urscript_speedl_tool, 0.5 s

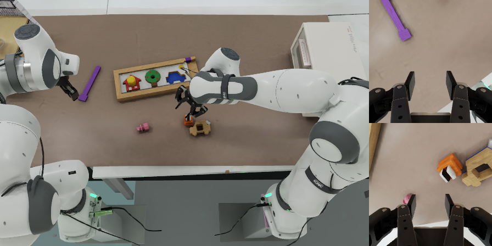R -11 1099 554, -46 88 -15, 72 26 -64, 50. L -431 998 577, 0 100 0, 72 0 -69, 49. Camera 1200, 0 91 42, 100 0 0

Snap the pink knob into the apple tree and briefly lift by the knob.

speedl(in_tool([-0.066, -0.064, 0.089, 0.05, -0.15, 0.57]), a=5) # right
rq_move(109) # right
speedl(in_tool([0.000, 0.001, 0.000, 0.00, 0.00, 0.00]), a=5) # left
rq_move(112) # left
